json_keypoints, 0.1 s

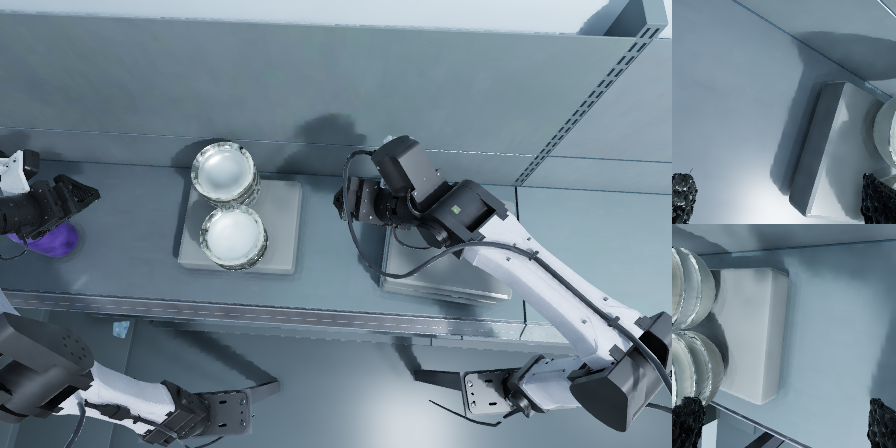R 332 -24 208, 37 47 -80, -4 -86 -52, 81. L 377 470 191, 44 -36 -82, 18 -86 47, 81. Camera 73 28 898, 31 -2 -95, -7 -100 -1
{"right": {"points": [287.5, -80.3, 304.5, 333.9, 19.1, 234.3, 330.3, -67.6, 182.1]}, "left": {"points": [324.4, 512.6, 290.4, 386.3, 426.2, 215.2, 367.7, 513.4, 167.6]}}

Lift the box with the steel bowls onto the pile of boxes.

{"right": {"points": [300.6, -37.5, 277.4, 350.3, 70.8, 225.2, 343.8, -4.9, 159.1]}, "left": {"points": [342.8, 484.3, 275.6, 384.6, 372.1, 225.4, 382.7, 444.8, 158.6]}}
